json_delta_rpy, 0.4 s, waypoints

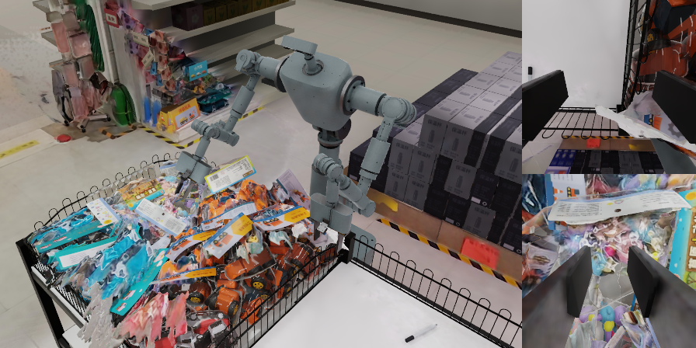R 556 -307 230, 51 -12 -85, 19 -95 25, 36. L 461 411 322, -1 1 -100, 2 -100 -1, 87. Camera 1531 1061 1458, -61 -56 -56, -67 74 0

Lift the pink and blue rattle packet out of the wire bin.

{"right": {"position": {"x": -5.2, "y": -59.7, "z": -56.1}, "rotation": {"roll": -24.7, "pitch": 7.3, "yaw": 12.5}}, "left": {"position": {"x": -0.1, "y": -0.1, "z": 0.0}}}
